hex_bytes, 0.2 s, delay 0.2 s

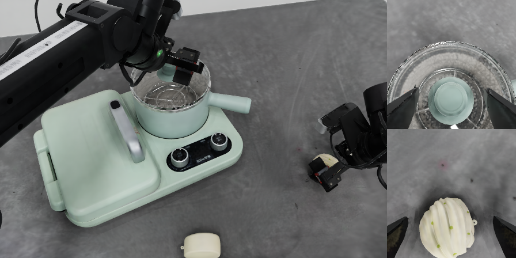R 273 601 369, -23 92 32, 82 1 57, 87. L -45 441 485, 26 78 57, 91 0 -41, 65. Camera 620, 0 79 61, 100 0 0

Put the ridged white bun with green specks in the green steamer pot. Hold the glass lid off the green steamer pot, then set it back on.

7FD800806800800800DAC8027FB800800800800FFF
